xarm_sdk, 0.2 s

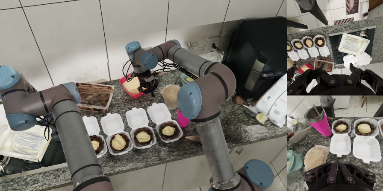R 576 -27 87, -31 -27 -91, -24 95 -20, 0. L 419 492 349, 33 -6 -94, 17 98 0, 88. Camera -294 231 1214, 61 -15 -78, -23 -97 0
right.set_servo_cartesian([576.3, -27.2, 86.8, -167.9, -21.2, -170.1])
right.set_gripper_position(2)
left.set_servo_cartesian([418.8, 492.3, 348.8, 179.8, 19.8, 170.0])
left.set_gripper_position(850)

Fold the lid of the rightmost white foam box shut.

right.set_servo_cartesian([574.8, -26.0, 83.6, -167.9, -21.4, -170.2])
right.set_gripper_position(0)
left.set_servo_cartesian([418.9, 492.3, 348.9, 179.8, 19.9, 170.0])
left.set_gripper_position(848)
